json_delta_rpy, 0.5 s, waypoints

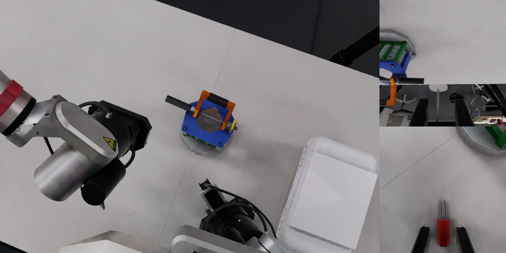R 157 -56 19, 28 36 -89, 79 -62 0, 31. L 273 186 198, 46 -3 -89, 3 100 -2, 30. Camera 165 19 1067, 15 5 -99, 33 -94 0

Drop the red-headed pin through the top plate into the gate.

{"right": {"position": {"x": 1.9, "y": 0.8, "z": -2.0}, "rotation": {"roll": 0.0, "pitch": -0.2, "yaw": 0.2}, "grip": 0.29}, "left": {"position": {"x": 0.0, "y": 0.1, "z": 0.0}}}
